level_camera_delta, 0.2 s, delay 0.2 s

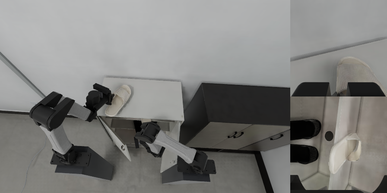R 74 1089 385, -17 44 88, -10 -90 43, 47. L -194 843 519, 43 32 84, 90 -4 -44, 3. Camera 908, 2 85 52, 100 -2 0

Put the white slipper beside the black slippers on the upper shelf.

R499493490496503499501 L500498501500500500497
